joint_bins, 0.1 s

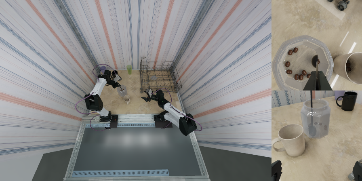R joints 26 53 18 15 -37 -12, 220 -87 178, 42 86 -28, 90 -44 -1, 80. L joints -5 91 80 -63 35 42, 327 183 200, 18 -57 -80, -80 -56 22, 3. Camera -167 -2 954, 49 0 -87, -1 -100 -1

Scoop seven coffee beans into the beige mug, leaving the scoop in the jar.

128 128 128 128 128 128 225 128 125 127 129 128 128 0
